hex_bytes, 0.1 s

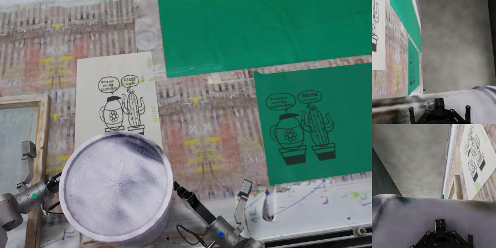R -27 904 243, -71 -2 71, -1 100 2, 0. L -248 897 311, 84 -3 54, -2 -100 -1, 0. Camera 1071, 0 90 43, 100 0 0

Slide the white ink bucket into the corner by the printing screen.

7F68008087FB7F07F2FFF8008037F8800800800FFF
